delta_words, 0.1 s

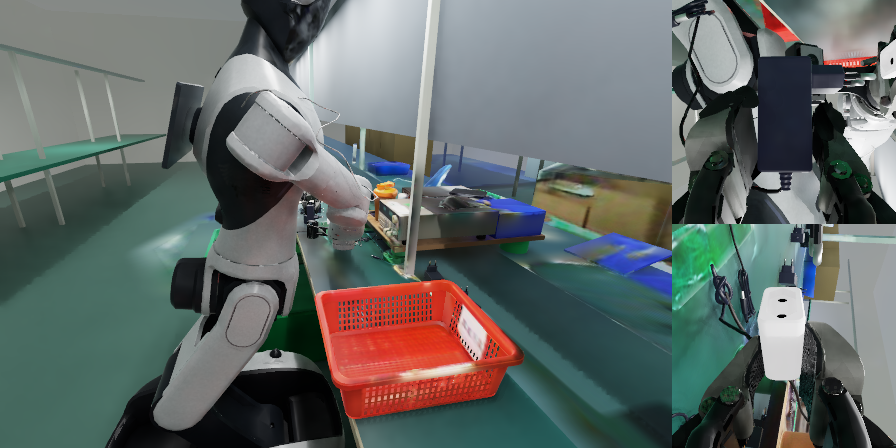R -1 435 1265, -13 15 98, -2 -99 15, 22. L -104 397 1286, -2 62 -79, 100 -4 -5, 30. Camera 520, 0 33 94, 100 0 0

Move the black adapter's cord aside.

R right 0 close 22 L right 7 down 10 near 7 tipleft 1 close 30
